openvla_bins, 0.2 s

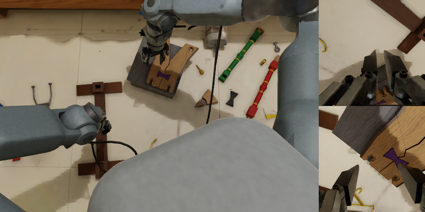R -21 -156 1062, -8 42 91, 91 -34 23, 55. L -190 52 1005, 6 2 100, -64 -77 5, 11. Camera 1203, 0 -22 -98

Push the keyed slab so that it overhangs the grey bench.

124 118 131 138 117 103 137 128 128 128 128 128 127 26
